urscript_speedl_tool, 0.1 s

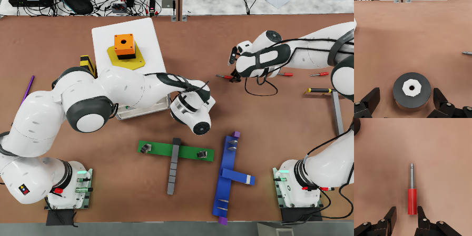R 299 1005 620, -24 97 8, 27 -1 96, 37. L 80 1011 528, -2 62 78, 100 0 3, 85. Camera 1039, 0 93 36, 100 1 0

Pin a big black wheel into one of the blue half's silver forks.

speedl(in_tool([-0.001, 0.001, 0.009, 0.00, 0.00, 0.00]), a=5) # right
rq_move(147) # right
speedl(in_tool([-0.001, 0.001, 0.009, 0.00, 0.00, 0.00]), a=5) # left
rq_move(12) # left
